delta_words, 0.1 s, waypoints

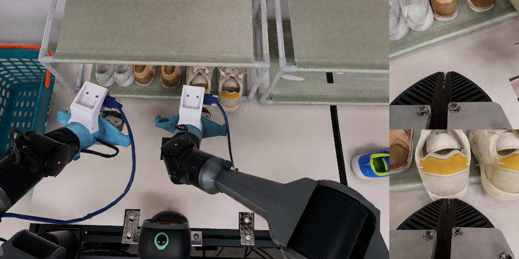R 10 654 244, 11 74 67, 99 -3 -14, 0. L -188 620 216, 22 81 55, 93 0 -37, 0. Camera 846, 0 96 29, 100 0 0

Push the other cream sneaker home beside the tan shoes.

R right 5 away 40 tipaway 9 tipright 8 L right 1 tipaway 0
